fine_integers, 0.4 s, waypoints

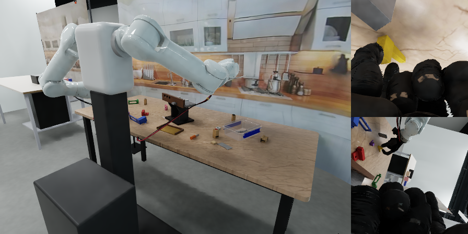R 432 -108 353, -70 69 17, -60 -71 38, 60, tips -26 -114 197, -25 -189 196, 6 -121 123, 17 -127 123, 27 -118 106. L 365 460 29, 45 -23 -86, 48 88 1, 21, tips -2 120 195, -10 155 199, 3 115 136, 20 117 137, 34 114 113. Camera -528 -766 485, 75 57 -34, 60 -80 0
43232,-10826,35308,-15439,10264,21724,6002,-2586,-11366,19665,-2498,-18905,19598,563,-12113,12346,1742,-12664,12329,2734,-11845,10564,36460,45969,2946,6491,25420,-1567,2144,-239,11966,19513,-981,15508,19872,315,11478,13605,2027,11697,13698,3351,11378,11268

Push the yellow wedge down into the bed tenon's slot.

43234,-10819,35316,-15424,10290,21711,6197,-2538,-11364,19672,-2459,-18857,19597,562,-12113,12344,1741,-12663,12327,2734,-11845,10563,36811,45784,2310,6495,25419,-1561,1890,-176,11987,19502,-946,15447,19848,311,11480,13599,2027,11697,13697,3348,11379,11263
